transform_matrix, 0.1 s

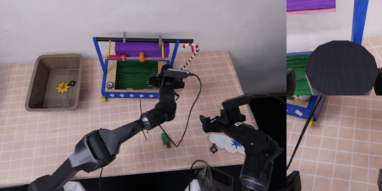R 205 -307 228, 62 11 -78, 20 -98 1, 73. L 426 -173 177, 91 -15 -40, -18 -98 -4, 80. Camera 4 -29 856, 43 -5 -90, -8 -100 2
right matrix: 0.764 0.196 0.615 0.205 0.161 -0.981 0.112 -0.307 0.625 0.013 -0.780 0.228; gripper: 0.073
left matrix: 0.385 -0.176 0.906 0.426 -0.105 -0.984 -0.146 -0.173 0.917 -0.039 -0.397 0.177; gripper: 0.080

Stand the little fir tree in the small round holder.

right matrix: 0.764 0.196 0.615 0.205 0.161 -0.981 0.112 -0.307 0.625 0.014 -0.780 0.228; gripper: 0.074
left matrix: 0.372 -0.183 0.910 0.423 -0.100 -0.983 -0.156 -0.174 0.923 -0.033 -0.384 0.188
